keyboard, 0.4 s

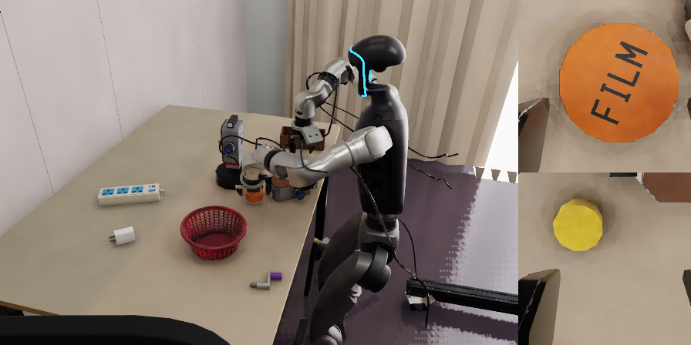R 134 659 1236, 1 100 3, -92 2 -38, 59. L -17 721 1088, 2 88 47, 100 -1 -1, 68. Camera 756, 0 51 86, 100 0 0

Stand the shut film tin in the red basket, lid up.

L> d1 f11 w7
